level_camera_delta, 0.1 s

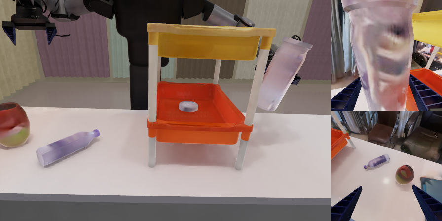R -483 81 769, 34 62 -70, -90 1 -43, 103. L 376 147 650, -40 -5 -91, -88 -24 40, 85. Camera 412, 2 40 92, 100 -4 0

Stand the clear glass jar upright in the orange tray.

L473487509511517505459
